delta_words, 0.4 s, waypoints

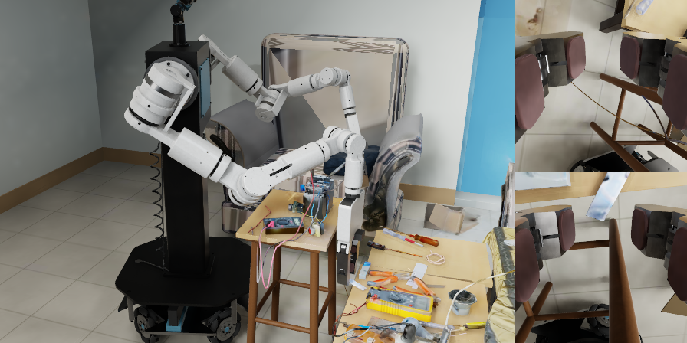R 290 937 1579, -1 100 0, -46 0 -89, 63. L 426 815 2074, 18 90 -40, -16 -38 -91, 40. Base. Camera 956, 0 34 94, 100 0 0

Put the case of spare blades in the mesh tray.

R left 1 down 4 tipaway 0 close 1 L right 0 close 1 B500500499
